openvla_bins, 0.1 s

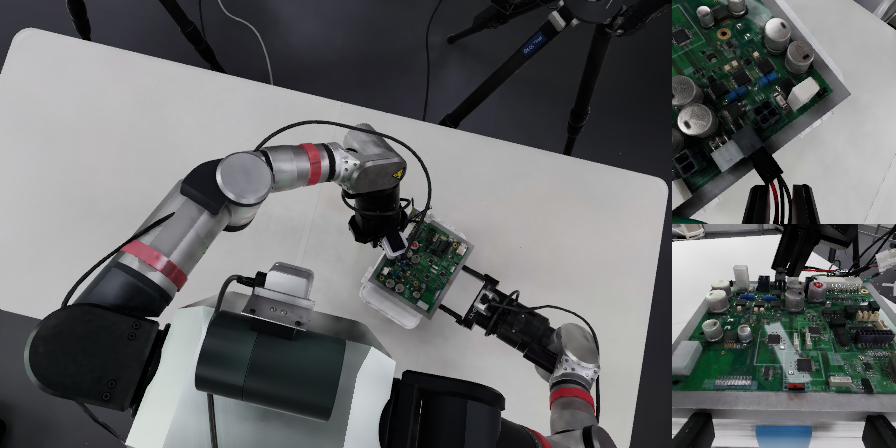R 266 144 953, -77 -46 43, 54 -83 8, 87. L 93 33 942, 10 64 76, -92 35 -17, 12. Camera 1102, 0 -11 -99

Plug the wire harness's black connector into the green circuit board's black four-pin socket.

128 128 128 128 128 128 255 130 129 127 126 128 129 0
